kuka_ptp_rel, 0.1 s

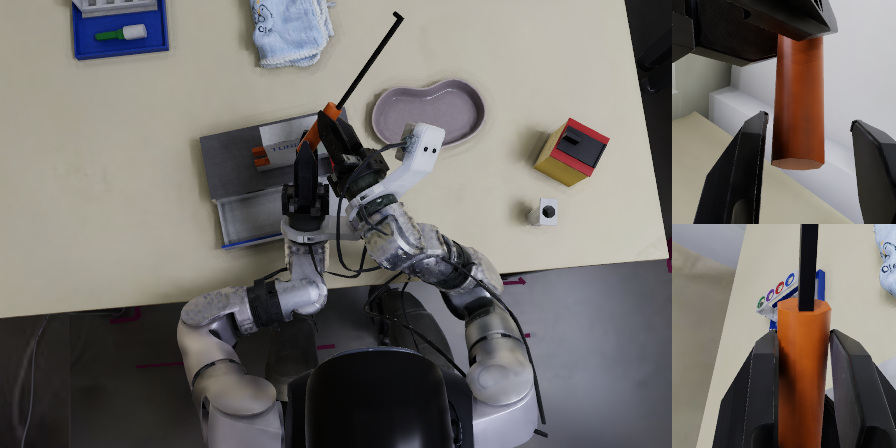R joints -50 -10 27 -28 86 7 -72, 341 26 240, 91 37 -16, 10 -60 -80, 18. L joints -40 29 -70 -15 50 74 41, 324 53 213, 78 -5 62, 62 -5 -78, 33. Camera 114 31 921, 15 -1 -99, -7 -100 0

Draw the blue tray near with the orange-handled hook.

R: GRIP(0.0)
L: PTP_REL {A1 -0.02, A2 -0.11, A3 -0.03, A4 0.08, A5 0.09, A6 0.04, A7 -0.08}
L: GRIP(33.3)
